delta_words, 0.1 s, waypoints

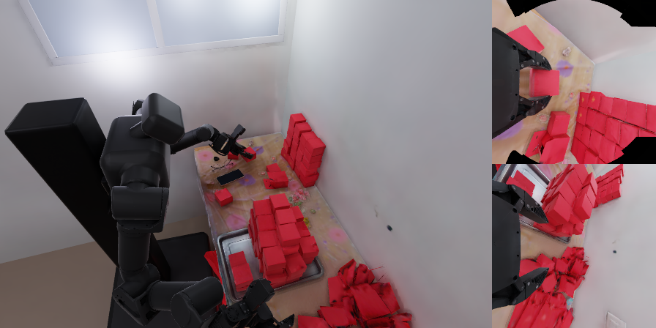R 119 852 260, 68 58 44, 55 -1 -84, 108. L 17 976 1085, 61 68 40, 55 -1 -83, 62. Camera 1056, 0 70 71, 100 0 0

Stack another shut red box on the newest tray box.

L left 14 up 16 near 126 cw 24 tipleft 1 close 2
